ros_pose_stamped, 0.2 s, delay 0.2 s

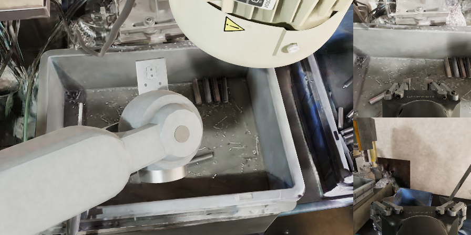R 304 -452 290, 88 38 -28, 39 -92 0, 102. L 535 228 39, 56 5 -83, 10 -100 1, 32. Camera 159 194 730, 46 -1 -89, -2 -100 0
right_pose: {position: {x: 0.3045, y: -0.4523, z: 0.2900}, orientation: {x: -0.784, y: -0.162, z: -0.588, w: 0.120}}
right_gripper: {position: 0.1018}
left_pose: {position: {x: 0.5347, y: 0.2280, z: 0.0394}, orientation: {x: -0.955, y: -0.048, z: -0.293, w: 0.012}}
left_gripper: {position: 0.0324}

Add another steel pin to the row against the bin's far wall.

left_pose: {position: {x: 0.5174, y: 0.2446, z: 0.0376}, orientation: {x: -0.955, y: -0.045, z: -0.293, w: 0.010}}
left_gripper: {position: 0.0337}
